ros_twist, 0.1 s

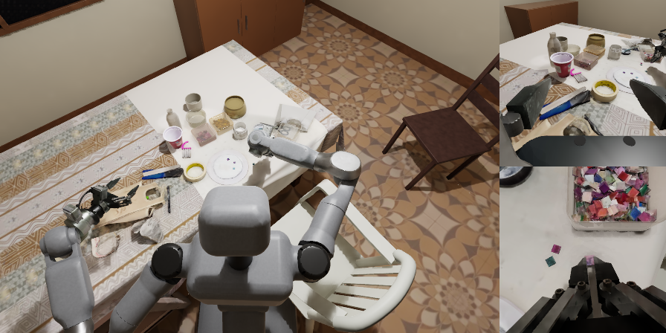R 602 -99 27, 39 -15 -91, -35 -94 1, 10. L 301 452 265, 89 -38 -27, -38 -92 4, 88. Camera -186 -44 1168, 53 3 -85, 3 -100 -1

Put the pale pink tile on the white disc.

right_twist: {linear: {x: -0.006, y: -0.002, z: -0.016}, angular: {x: 0.00, y: 0.00, z: 0.00}}
right_gripper: {position: 0.004}
left_twist: {linear: {x: 0.000, y: 0.000, z: 0.000}, angular: {x: 0.00, y: 0.00, z: 0.00}}
left_gripper: {position: 0.088}
